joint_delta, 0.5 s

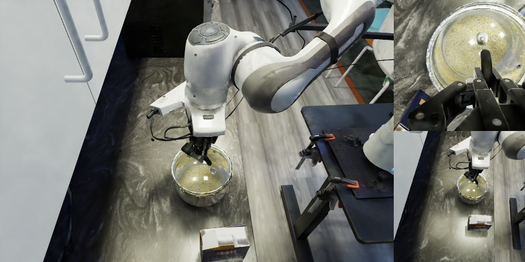R joints -17 28 33 -94 -16 119 -118, 667 124 166, 4 3 -100, -69 -72 -5, 14. Camera 697 523 739, -3 -65 -76, -100 5 0

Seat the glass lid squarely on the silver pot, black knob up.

R501493496481488519507486
